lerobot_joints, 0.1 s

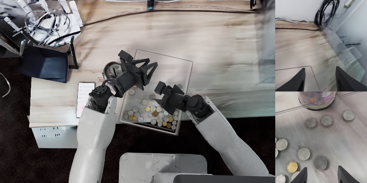R joints 0 -21 37 110 5 -50 33, 421 71 73, 30 63 -72, 88 -48 -5, 37. L joints -11 19 -3 -121 46 44 17, 504 109 252, 64 -73 -23, -54 -64 54, 40. Camera 211 143 1244, 19 1 -98, 3 -100 0
{"right_j1.pos": 0.3, "right_j2.pos": -20.7, "right_j3.pos": 36.8, "right_j4.pos": 110.0, "right_j5.pos": 4.6, "right_j6.pos": -49.7, "right_j7.pos": 32.7, "right_grip.pos": 42, "left_j1.pos": -11.2, "left_j2.pos": 19.0, "left_j3.pos": -3.1, "left_j4.pos": -120.5, "left_j5.pos": 46.5, "left_j6.pos": 44.5, "left_j7.pos": 17.4, "left_grip.pos": 45}

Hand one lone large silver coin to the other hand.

{"right_j1.pos": -1.0, "right_j2.pos": -19.7, "right_j3.pos": 37.0, "right_j4.pos": 107.3, "right_j5.pos": 6.8, "right_j6.pos": -48.8, "right_j7.pos": 35.2, "right_grip.pos": 41, "left_j1.pos": -9.2, "left_j2.pos": 20.2, "left_j3.pos": -4.2, "left_j4.pos": -118.8, "left_j5.pos": 49.3, "left_j6.pos": 43.9, "left_j7.pos": 18.4, "left_grip.pos": 37}
